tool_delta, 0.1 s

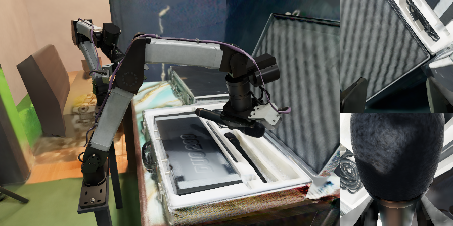R 208 374 629, 32 92 22, -62 38 -69, 36. L -104 285 862, 67 50 -55, -19 83 53, 58. Camera 529, 0 47 88, 100 0 0

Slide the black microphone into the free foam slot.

R540498515496510530482 L500500500500500500501
